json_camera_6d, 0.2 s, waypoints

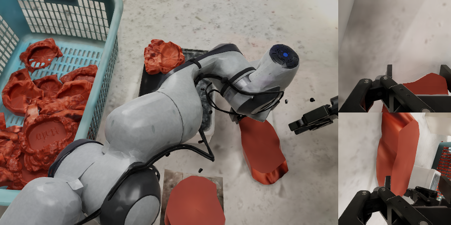R 348 47 946, -82 42 38, -49 -18 -85, 71. L 243 15 1052, -3 41 91, 95 -26 15, 70. Camera 954, 0 -46 -89
{"right": {"position": [0.348, 0.047, 0.946], "rotation": [0.293, 0.888, -0.354, -0.488, -0.180, -0.854], "gripper": 0.071}, "left": {"position": [0.243, 0.015, 1.052], "rotation": [-0.300, -0.875, 0.379, 0.953, -0.262, 0.150], "gripper": 0.070}}

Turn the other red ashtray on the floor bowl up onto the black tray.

{"right": {"position": [0.348, 0.047, 0.946], "rotation": [0.291, 0.889, -0.353, -0.487, -0.180, -0.855], "gripper": 0.070}, "left": {"position": [0.246, 0.016, 1.053], "rotation": [-0.306, -0.873, 0.379, 0.952, -0.269, 0.147], "gripper": 0.070}}
